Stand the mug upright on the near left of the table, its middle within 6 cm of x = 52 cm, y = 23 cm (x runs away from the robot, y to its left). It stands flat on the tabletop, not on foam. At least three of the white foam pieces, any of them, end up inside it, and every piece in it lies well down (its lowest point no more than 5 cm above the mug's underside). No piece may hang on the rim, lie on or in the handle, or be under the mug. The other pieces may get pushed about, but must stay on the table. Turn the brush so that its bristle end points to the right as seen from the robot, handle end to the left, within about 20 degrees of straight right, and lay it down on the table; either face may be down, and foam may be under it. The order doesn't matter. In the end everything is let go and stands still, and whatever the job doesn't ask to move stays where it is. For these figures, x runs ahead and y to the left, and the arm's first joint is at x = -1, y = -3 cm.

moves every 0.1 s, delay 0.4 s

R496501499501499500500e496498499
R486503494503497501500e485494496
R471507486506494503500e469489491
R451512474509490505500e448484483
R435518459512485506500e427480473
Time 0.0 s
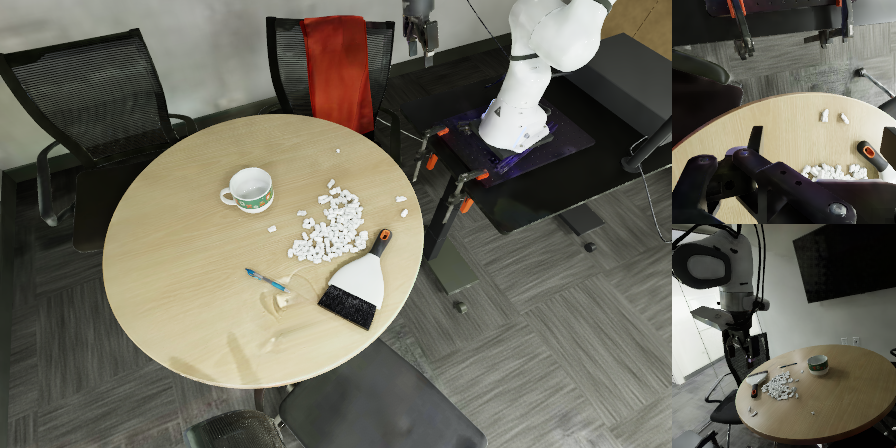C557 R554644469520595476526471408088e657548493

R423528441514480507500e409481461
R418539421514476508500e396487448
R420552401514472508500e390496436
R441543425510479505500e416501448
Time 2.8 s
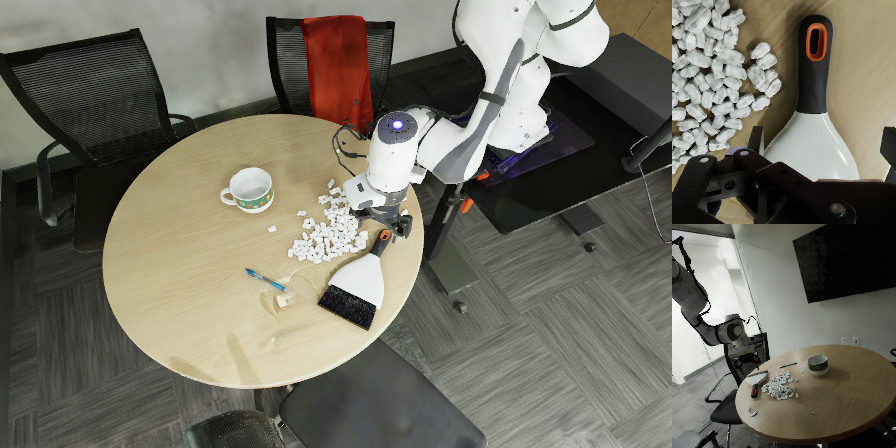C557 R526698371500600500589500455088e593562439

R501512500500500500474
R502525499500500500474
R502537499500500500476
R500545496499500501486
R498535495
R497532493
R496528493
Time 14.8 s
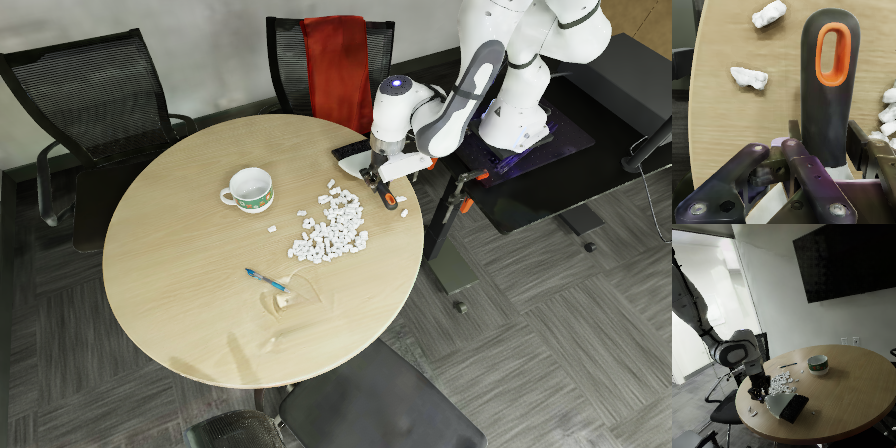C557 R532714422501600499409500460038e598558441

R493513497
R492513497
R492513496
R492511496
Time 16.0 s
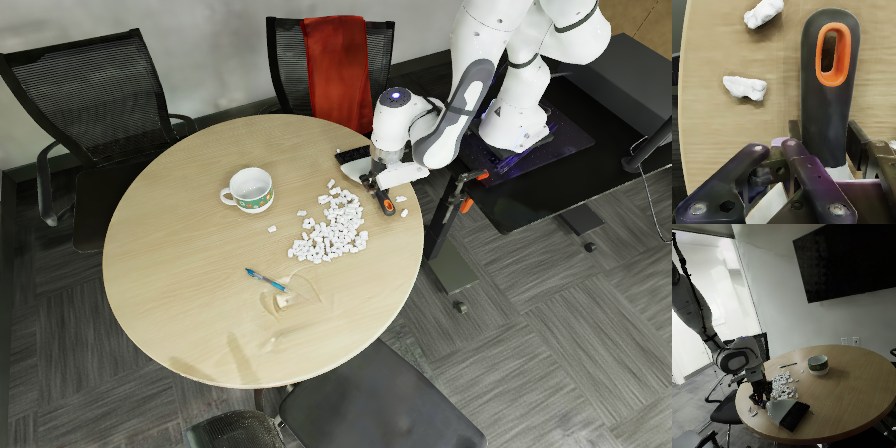C557 R532722423500600500407500464038e594563437

R502498500
R502498500
R502498500
R502498500
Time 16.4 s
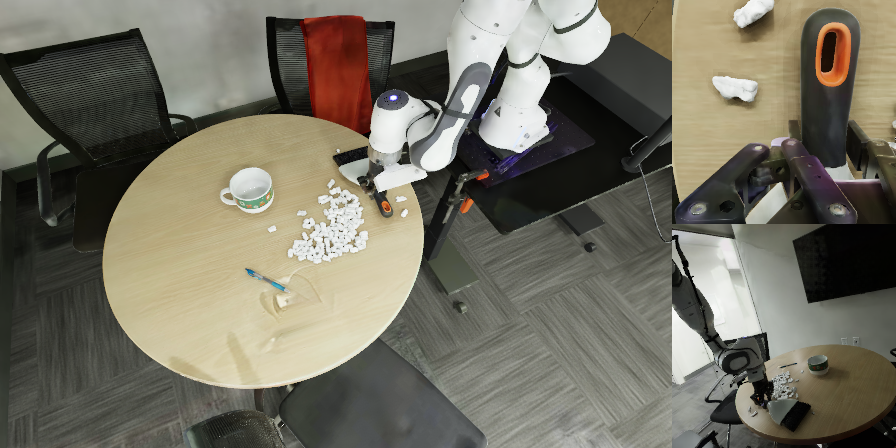C557 R531723422500600500407500464038e593564436

R502498500
R502498500
R502498500
R501498500
R501498500
R501498500
R500498500
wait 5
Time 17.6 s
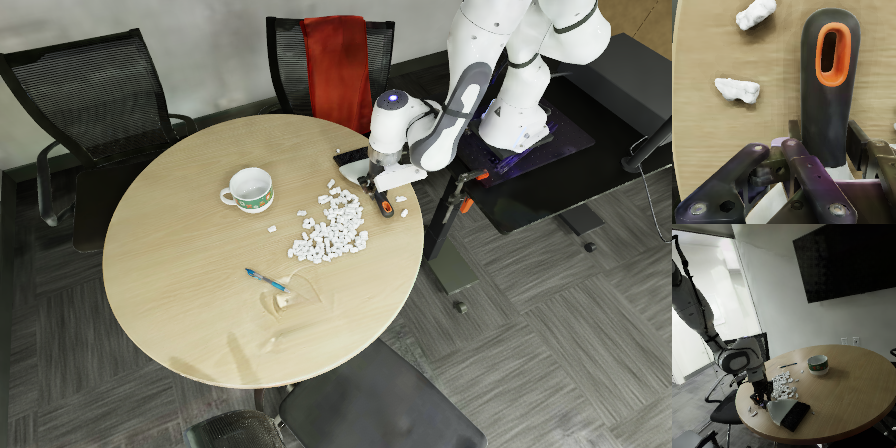C557 R532723422501600500407501464038e593564436

R501500501500500500518
R501499501500500500518
R500483501500500500518
R499466501500500500512
R482456503501494500500
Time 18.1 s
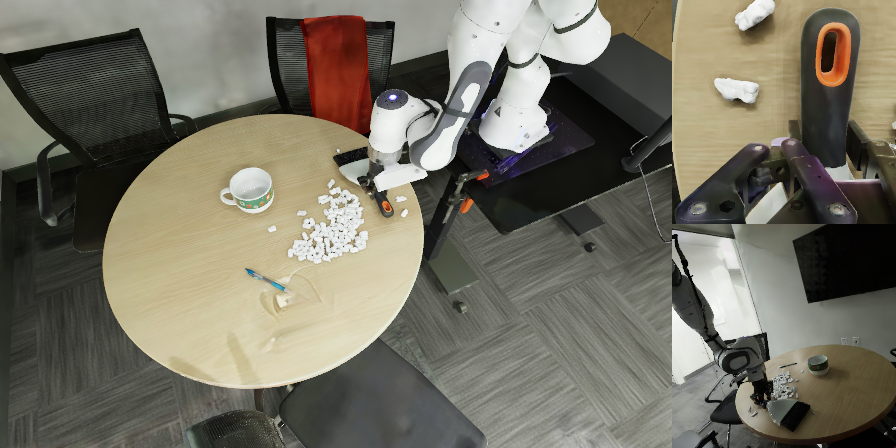C557 R531722422501600500407501464038e593563436

R468452503501489500500
R459463504500487500500
R452475504501487501500
R451487505502486501500
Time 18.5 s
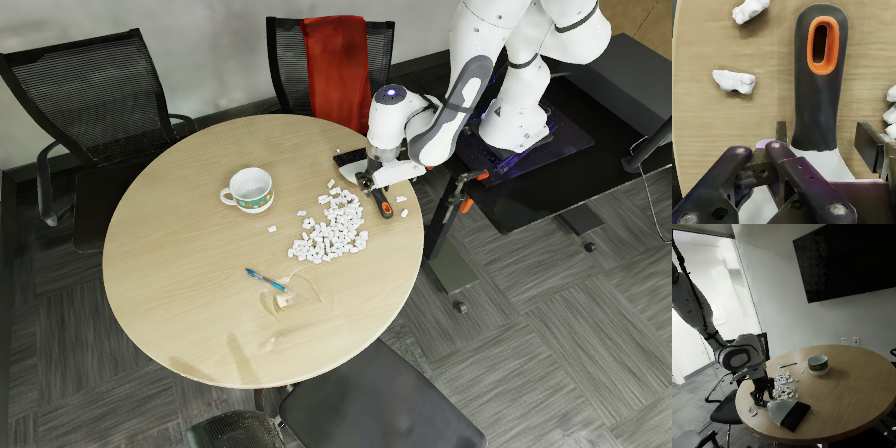C557 R529716423501600500407500462055e595561439

R449494505503486500500
R447499505503486500500
R446502505503487500500
R445504505504486500500
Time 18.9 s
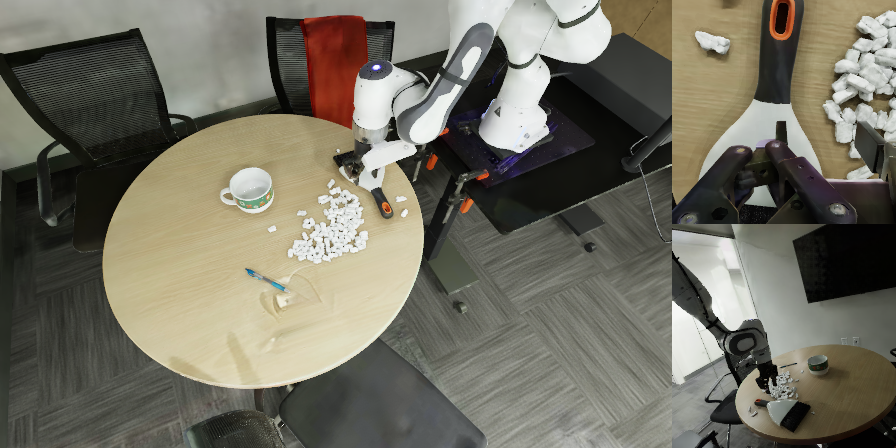C557 R519705423500600498412499453055e597557444

R445505503504486500500
R445505502504486500500
R445505501503486500500
R444505501503486500500
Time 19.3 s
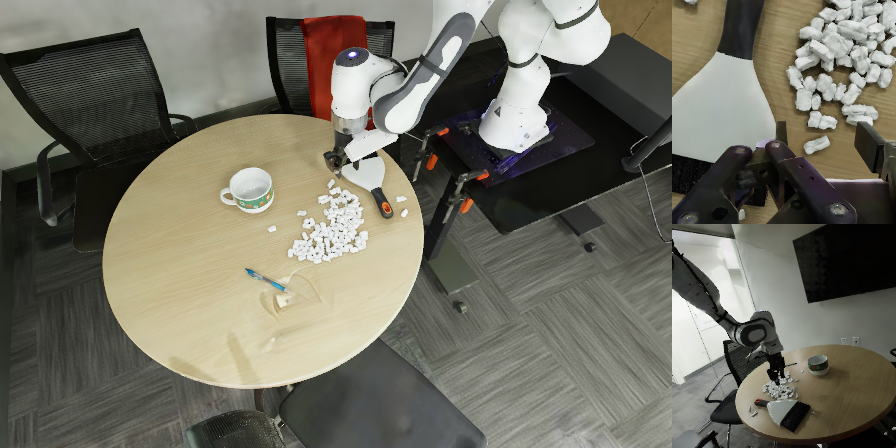C557 R504700426500600497419498441055e592559445

R445506501503486499500
R444506501503486499500
R444507501504486499500
R444508500504486500500
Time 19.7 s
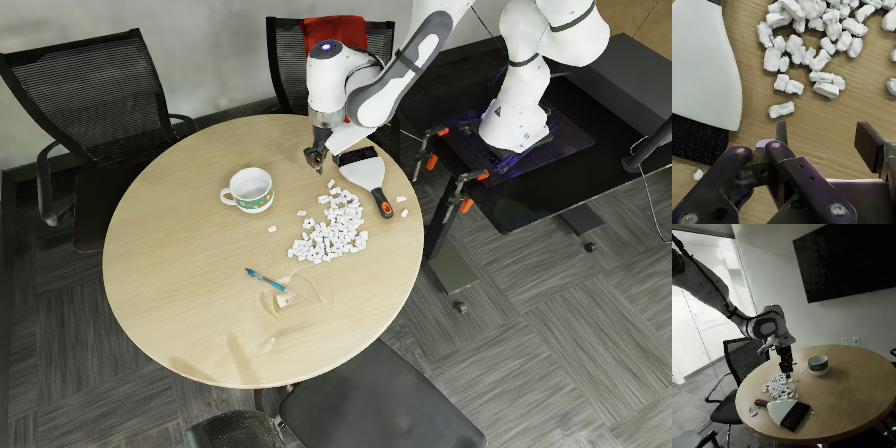C557 R490697428499600497427498432055e586563445

R444509500503486500500
R443510500503486500500
R444510500503487499500
R458513499503490499500
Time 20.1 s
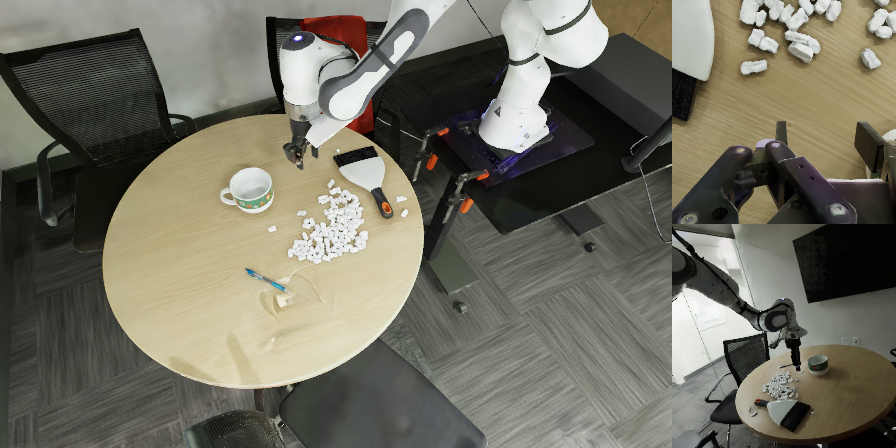C557 R478694429500600497435498424055e580568445

R461514497503491499500
R465515496503492500500
R466514496503492500500
R471515496503493500500
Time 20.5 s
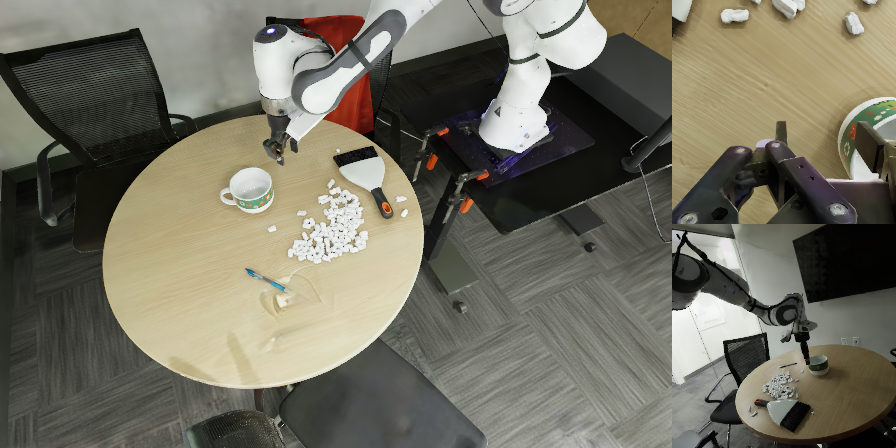C557 R463691431500600497446498416055e572576446

R474515497503494500500
R477516497503495499500
R480516496502495499500
R481516496502495500500
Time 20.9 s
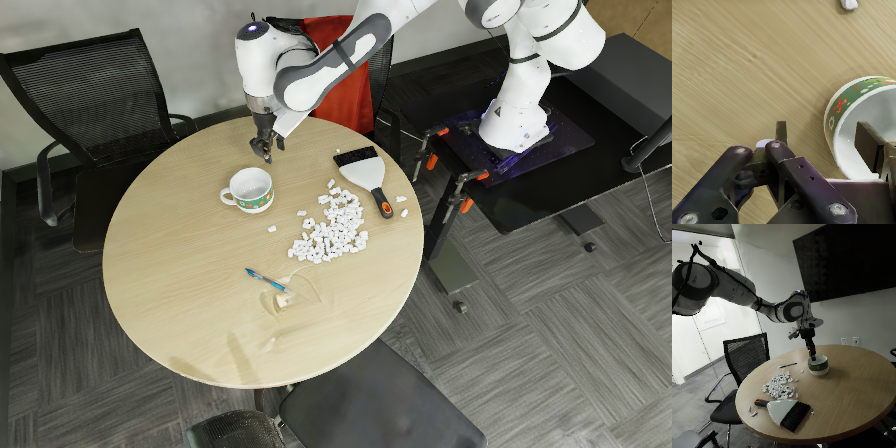C557 R456690431500600498451498413055e568581447

R482516496502496500500
R483516496502496500500
R484515496502496500500
R487516496502497500500
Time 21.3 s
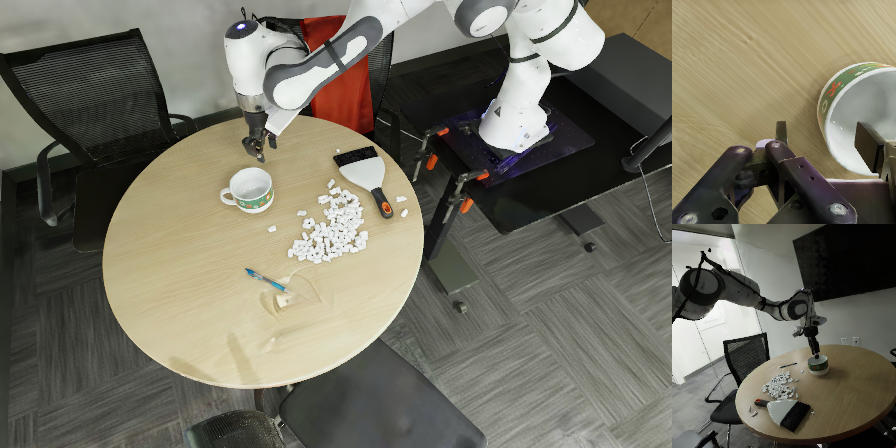C557 R451690432500600498454498411055e564586448

R490517496503498499500
R493517495503498499500
R494517495502498499500
R495517495
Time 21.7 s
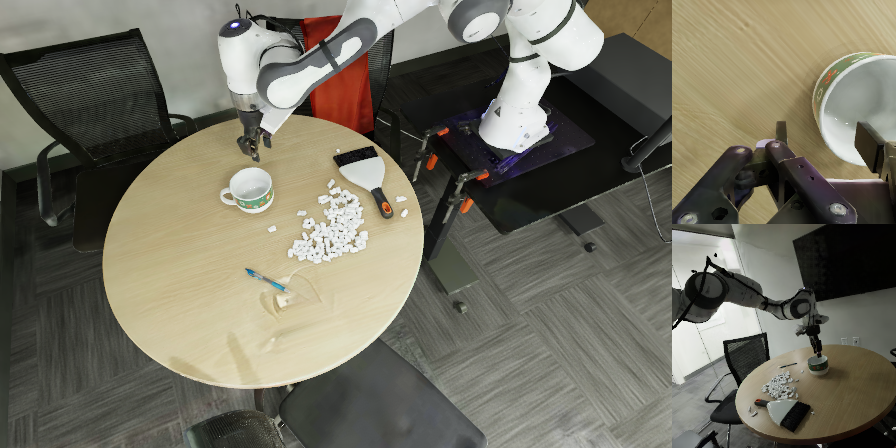C557 R447689432500600498457498410055e562589449

R495517496
R496515497
R496511497
R497505498
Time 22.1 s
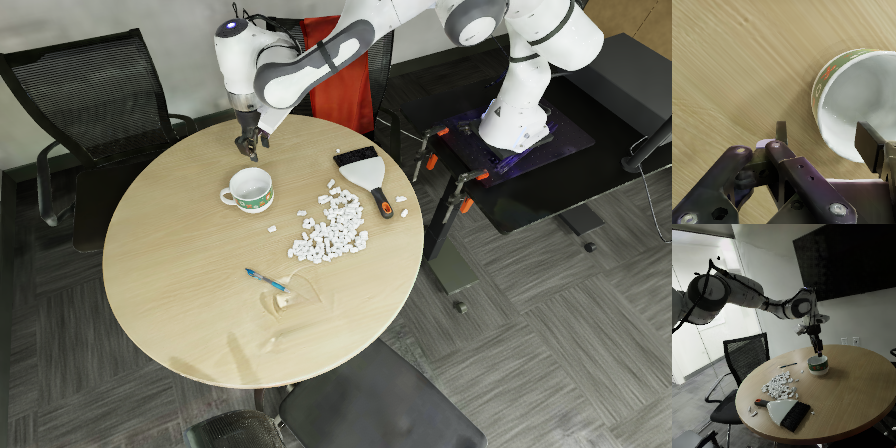C557 R446690432500600498458499409055e561592449

R498500499
R500497499
R501496500
R502497500
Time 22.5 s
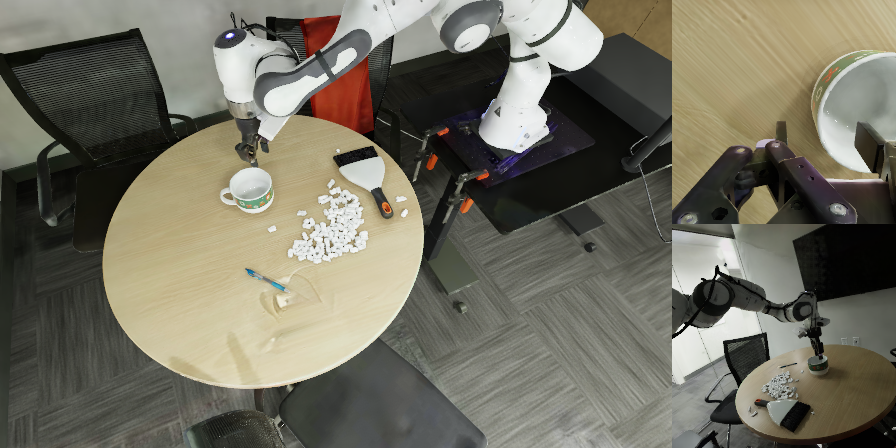C557 R446694431501600500460500409055e560594449

R503498500
R503499501
R503499501
R503499500
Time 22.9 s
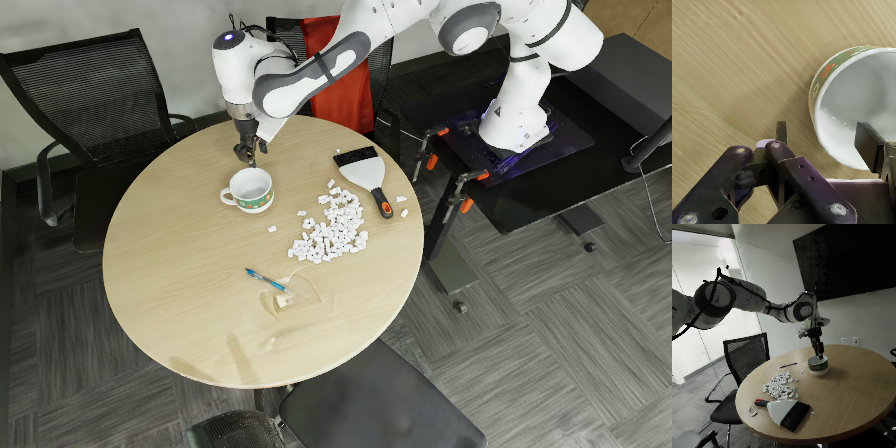C557 R445694431500600500459500409055e559596449

R503499500
R503499500
R502513500
R502524499
R501525499
R497530498
R493530498
R491529498500500504500
R489526498500500504500
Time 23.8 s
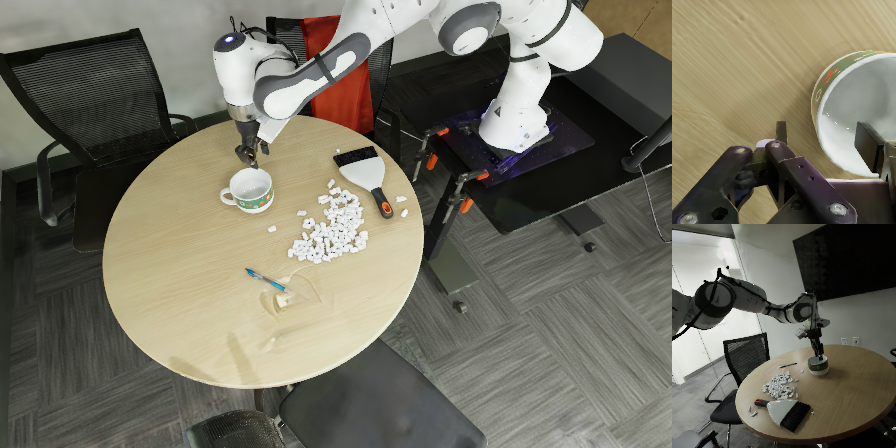C557 R446696431502600500459501409055e559596449

R489523498500501504500
R489520498500501504500
R489518497499500504500
R488515497499500504500
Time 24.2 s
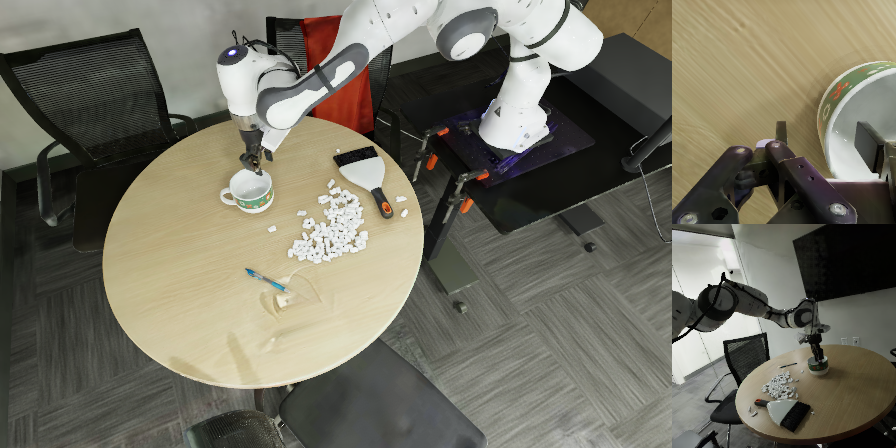C557 R448704431503600500459502409055e558599448

R488514497499500503500
R488515498499500503500
R487515497499500504500
R487513497499500504500
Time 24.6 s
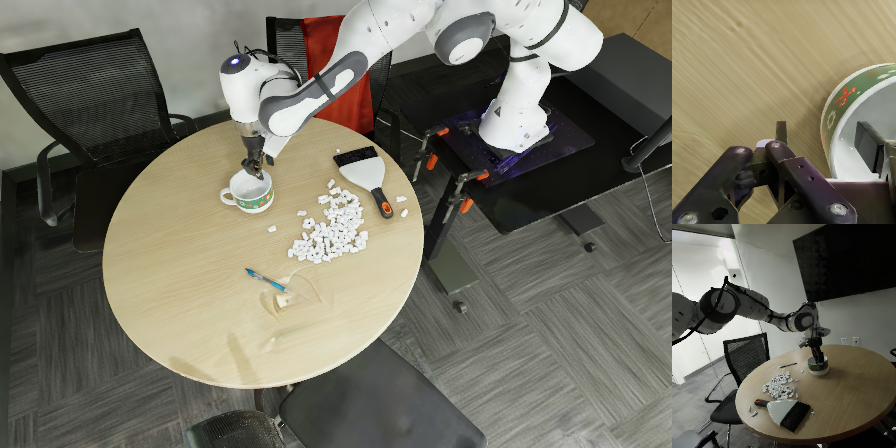C557 R448707431503600501459502409055e558601448

R487510497499500504500
R487508497499500504500
R487506497499500504500
R487506497499500504500
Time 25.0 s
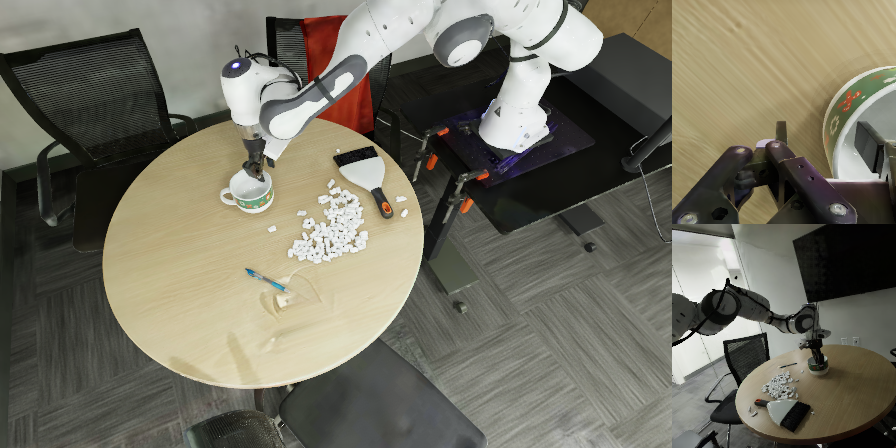C557 R448710431503600501459502409055e558602448

R490506497
R493506498
R496504498
R498501498
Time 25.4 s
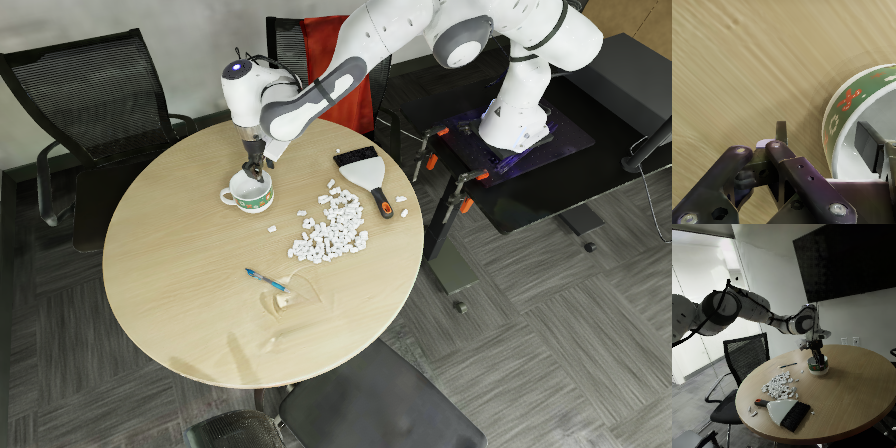C557 R447710431502600501459502409055e557603448

hold
R500498500
R501498500
R502499501
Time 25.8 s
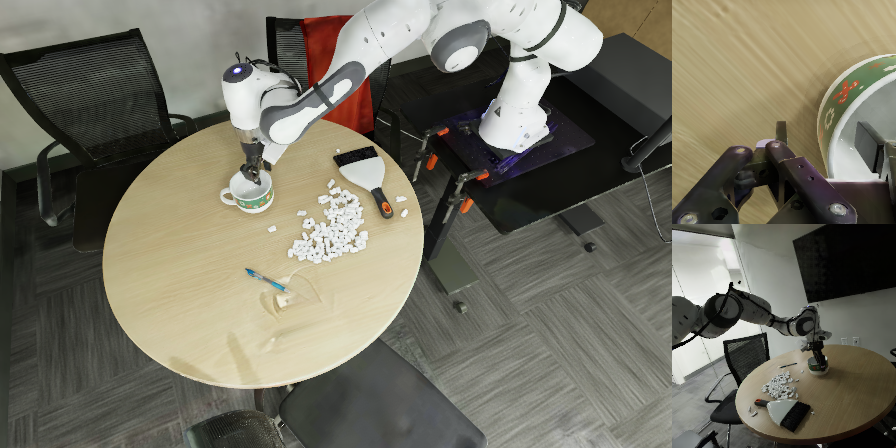C557 R445712430500600500459500409055e557605448

R502499501
R502499501
R502499501
R502499501
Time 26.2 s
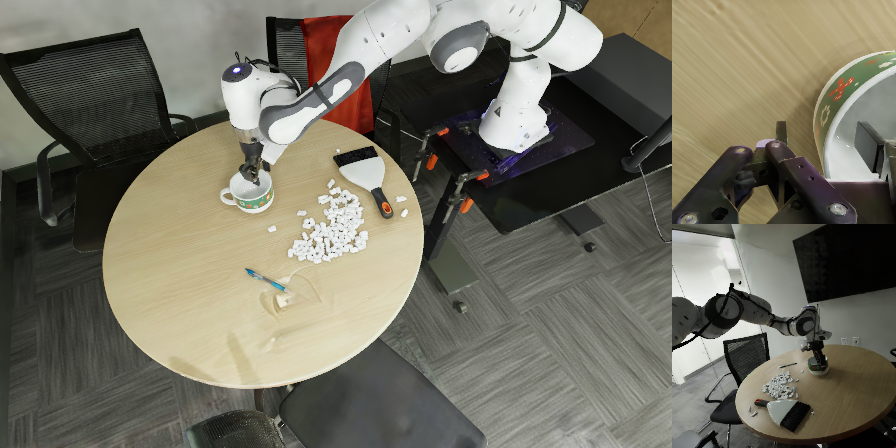C557 R444712430499600500458500409055e557605448

R502499501
R502499501500500499460
R502499501500500499460
R502499501500500499460
R503499501500500499460
R503499500500500499466
R503499500500500499476
R502499500500500499486
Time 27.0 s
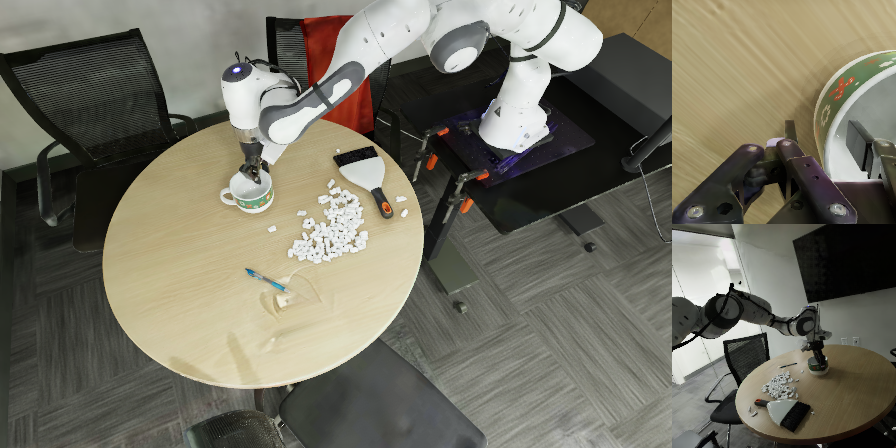C557 R444712430499600500458500409038e557605448

R502500501501500499490
R502500501501500499490
R502500501501500499490
hold
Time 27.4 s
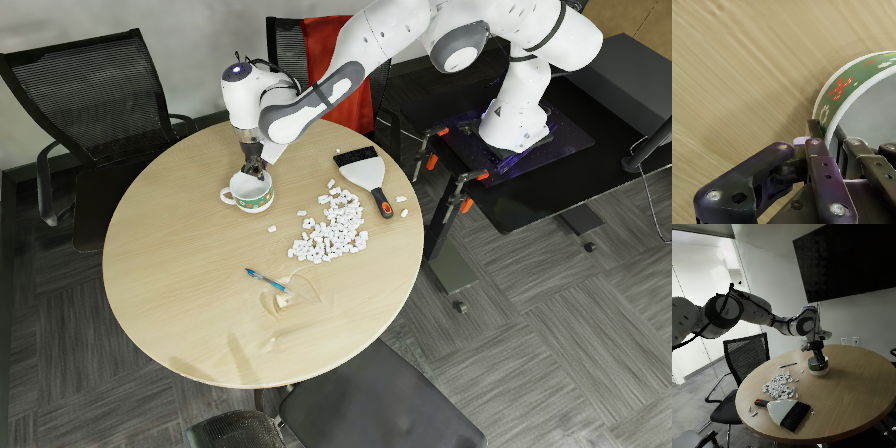C557 R444712430500600500458500409010e557605448

hold
hold
hold
R500486501
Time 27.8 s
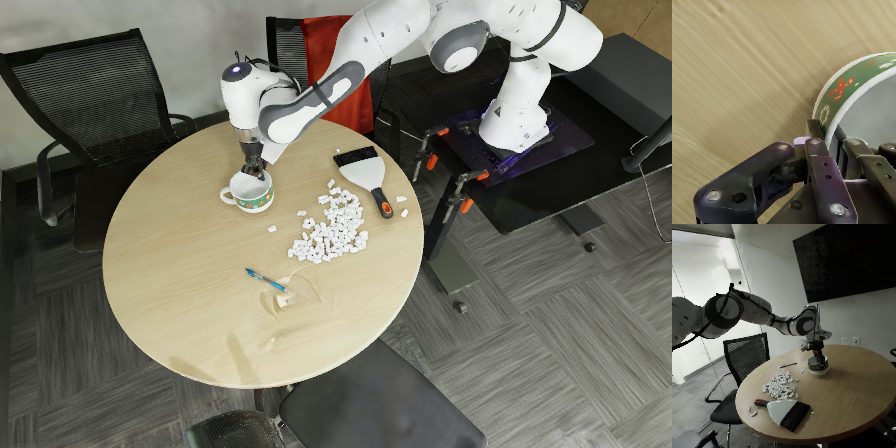C557 R445712430500600500458500409010e557605448

R500471501
R500460501
R497450499
R496457497
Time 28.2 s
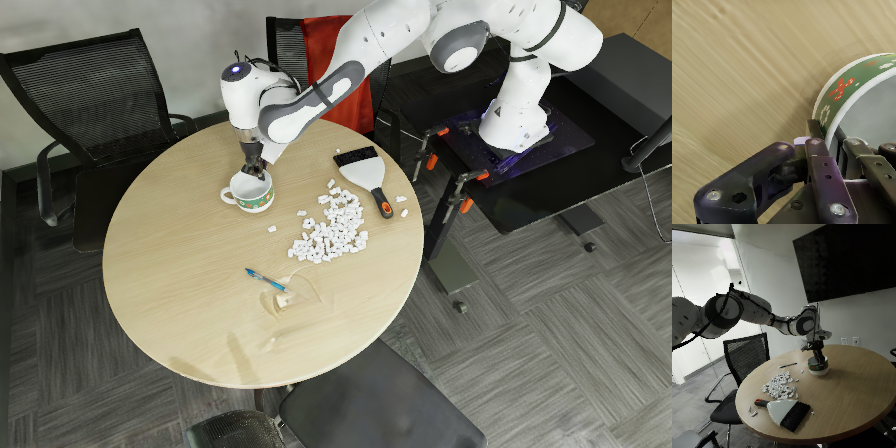C557 R445711430501600500458500409010e557605448

R497468497
R498480497
R498488498
R498491499
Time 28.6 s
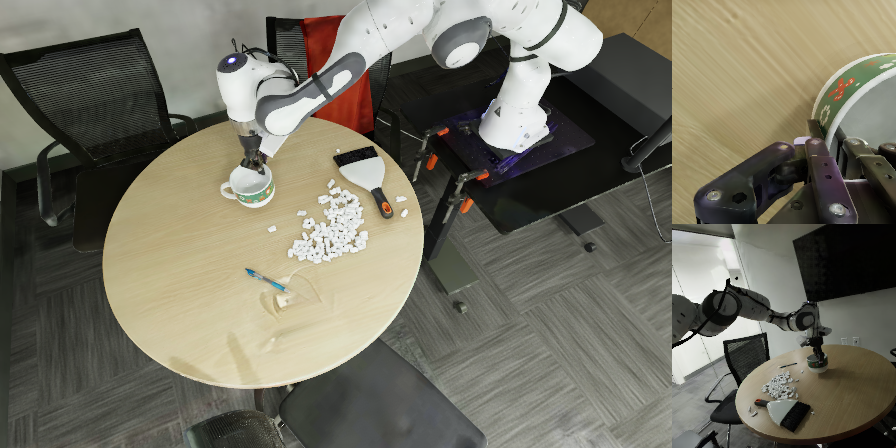C557 R445703430503600500458501409010e557602448

R498490498
R497490498
R497491498
R498494499
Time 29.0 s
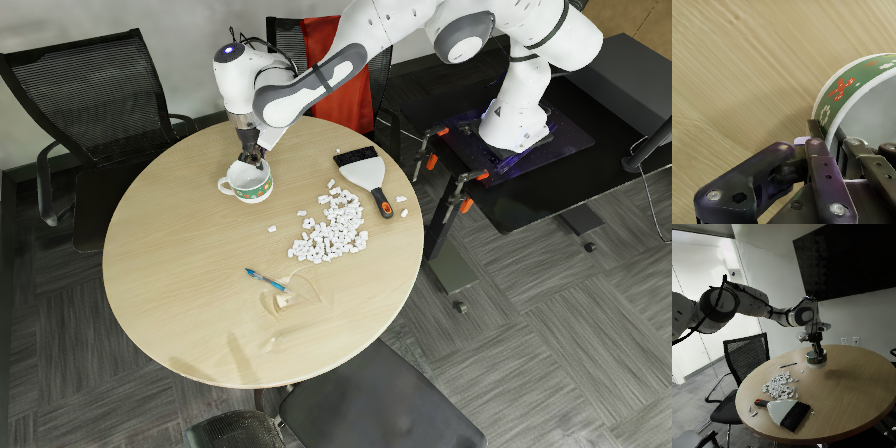C557 R445701430503600500458501409010e558600449

R498498500
R498502501
R498503501
R498503500
